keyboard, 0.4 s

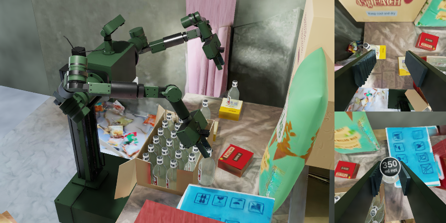R 154 962 1129, 51 82 -24, -41 -1 -91, 27. L 282 936 1802, 45 88 -14, -31 0 -95, 52. Camera 1303, 0 56 83, 100 0 0

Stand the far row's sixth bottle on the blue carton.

R> d44 f3 s86 e3 x27
